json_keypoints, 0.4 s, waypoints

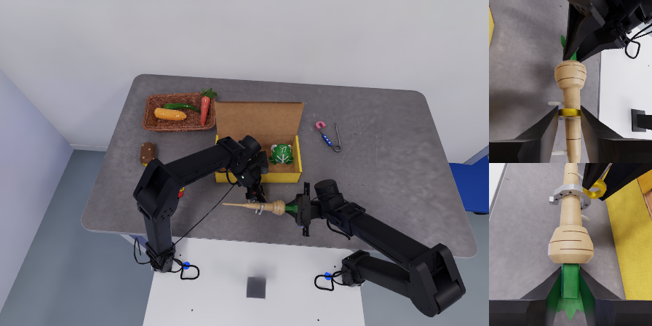R 197 -97 58, 25 67 -70, 94 0 35, 19. L 211 -5 101, -31 -56 -77, -90 -11 43, 24. Camera -160 45 957, 50 2 -86, 7 -100 2
{"right": {"points": [166.1, -177.4, 141.5, 178.4, -96.8, 51.3, 214.9, -96.7, 64.7]}, "left": {"points": [247.6, 62.2, 193.8, 191.2, -7.4, 110.9, 230.6, -2.7, 91.9]}}

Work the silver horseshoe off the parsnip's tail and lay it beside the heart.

{"right": {"points": [169.7, -177.6, 143.0, 192.0, -97.8, 55.6, 210.8, -98.0, 62.5]}, "left": {"points": [245.9, 89.8, 200.5, 202.1, 21.8, 111.3, 220.2, 23.8, 103.1]}}
